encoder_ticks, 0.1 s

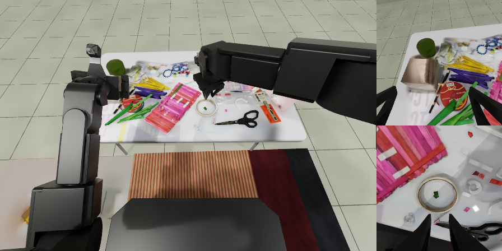R joints -65 13 89 -67 -77 -32 75, 622 -52 78, -1 -1 -100, 40 -92 1, 24. L joints 11 -10 1 103 1 0 -57, 612 275 163, 84 11 -54, 3 -99 -16, 99. Torso joints 240. Base. Camera 220 24 549, 50 0 -86, -1 -100 0
1307,2197,3065,1283,1168,1682,2898,24,2175,1929,2056,3224,2061,2043,1394,99,240,0,0,2048

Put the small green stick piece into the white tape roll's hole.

1293,2200,3063,1267,1168,1679,2903,25,2175,1929,2056,3224,2061,2043,1394,99,240,0,0,2048
